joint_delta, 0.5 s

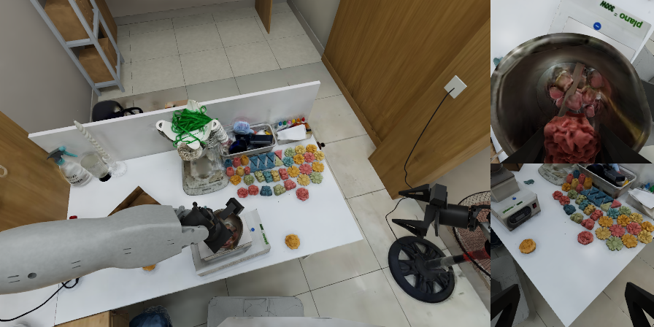R joints 31 -47 -13 101 -18 -3 60, 395 -386 295, 39 73 -56, 88 -47 1, 89. L joints 44 57 -92 -120 84 48 -37, 338 134 223, 14 -16 -98, -72 -69 1, 44. Torso joints -49. Base. Head 0 60. Camera 160 59 956, 50 0 -87, 0 -100 0

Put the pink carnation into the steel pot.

L494482488539466479524494 B500500500 E500500
